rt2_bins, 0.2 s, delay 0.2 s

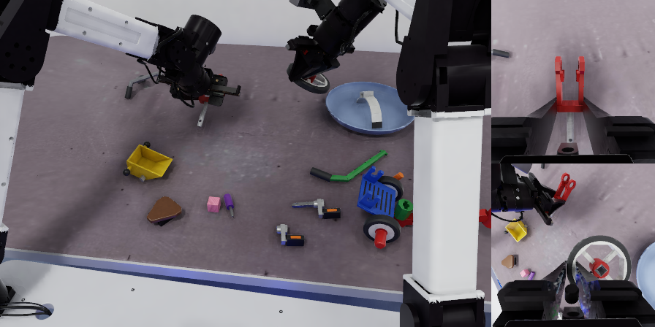R 429 -97 163, 9 55 -83, 70 -63 -34, 12. L 497 94 57, 64 -5 -77, -11 -99 -3, 34. Camera -250 -122 550, 74 13 -66, 17 -99 -1

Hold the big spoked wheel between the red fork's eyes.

0 134 135 145 152 138 118 255 126 118 132 126 99 129 196
